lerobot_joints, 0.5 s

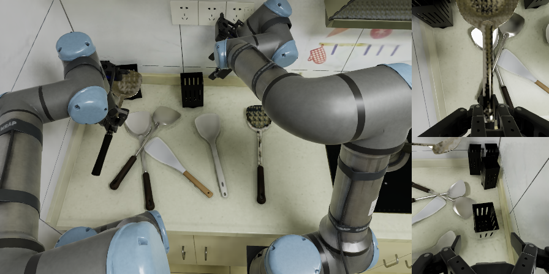R joints -74 -113 -94 -52 126 -72, 619 -42 186, -2 61 -79, 100 2 -1, 87. L joints -70 -68 -124 -78 90 25, 351 237 212, 0 0 -100, -9 -100 0, 18. Camera -157 -55 994, 53 2 -85, 4 -100 0
{"right_j1.pos": -73.8, "right_j2.pos": -113.1, "right_j3.pos": -94.4, "right_j4.pos": -51.7, "right_j5.pos": 126.2, "right_j6.pos": -71.6, "right_grip.pos": 99, "left_j1.pos": -69.7, "left_j2.pos": -68.0, "left_j3.pos": -124.0, "left_j4.pos": -78.2, "left_j5.pos": 89.9, "left_j6.pos": 25.1, "left_grip.pos": 21}

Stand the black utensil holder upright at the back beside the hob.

{"right_j1.pos": -73.5, "right_j2.pos": -113.5, "right_j3.pos": -93.6, "right_j4.pos": -52.7, "right_j5.pos": 125.4, "right_j6.pos": -72.9, "right_grip.pos": 100, "left_j1.pos": -69.6, "left_j2.pos": -68.1, "left_j3.pos": -124.0, "left_j4.pos": -77.9, "left_j5.pos": 90.2, "left_j6.pos": 24.8, "left_grip.pos": 0}
